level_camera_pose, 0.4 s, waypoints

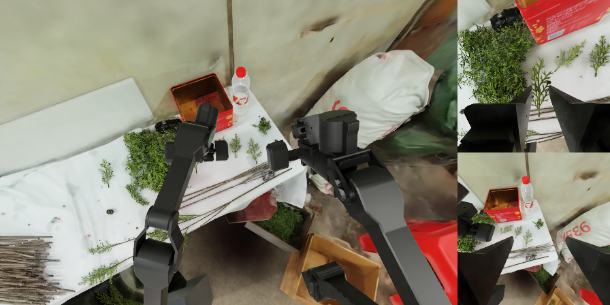R 165 493 263, -18 67 72, 97 -1 25, 86. L -111 661 291, -20 95 25, 98 18 12, 25. Camera 769, 0 91 42, 100 0 0
R541623316482567572597499525086 L472665323480595525598518512025

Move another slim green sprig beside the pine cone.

L437667320475595517594519529021
